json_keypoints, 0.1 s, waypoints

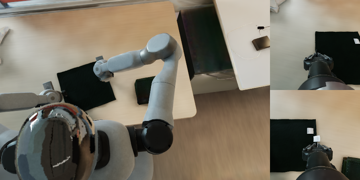R 436 -19 16, 20 3 -98, 21 -98 1, 9. L 368 273 16, 38 9 -92, 23 -97 0, 9. Camera -25 -144 1197, 29 -4 -96, -13 -99 0
{"right": {"points": [412.2, -22.8, 133.0, 433.3, -4.6, 15.4, 439.2, -32.8, 15.7]}, "left": {"points": [322.2, 262.7, 126.6, 371.1, 259.2, 16.2, 364.6, 287.0, 16.1]}}

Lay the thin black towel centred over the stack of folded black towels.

{"right": {"points": [410.0, -21.5, 132.5, 430.9, -6.9, 14.8, 435.3, -26.4, 14.9]}, "left": {"points": [321.0, 262.2, 126.1, 370.1, 263.4, 16.1, 365.7, 282.9, 16.2]}}
